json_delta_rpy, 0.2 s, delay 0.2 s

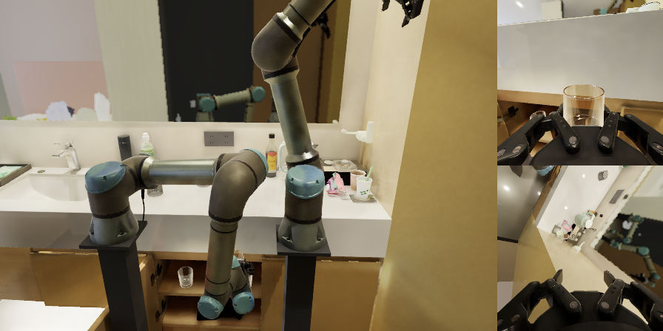R 276 -603 1254, 70 -11 -71, 63 55 54, 88. L 261 -67 276, 96 18 -20, 18 -98 0, 76. Camera -884 -186 1156, 94 5 -35, 5 -100 0

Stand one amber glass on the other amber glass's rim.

{"left": {"position": {"x": 7.3, "y": 21.1, "z": -34.8}, "rotation": {"roll": 0.1, "pitch": -0.5, "yaw": 2.8}, "grip": 0.57}}
